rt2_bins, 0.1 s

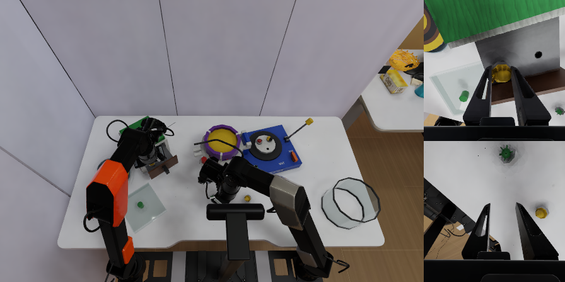R 199 -13 94, 1 9 -100, 79 -61 -5, 32. L 334 256 132, 24 10 -97, 36 -93 0, 24. Camera -81 49 943, 53 -2 -85, -1 -100 2

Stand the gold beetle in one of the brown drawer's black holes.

0 129 130 128 128 126 141 168 128 128 128 128 128 128 255
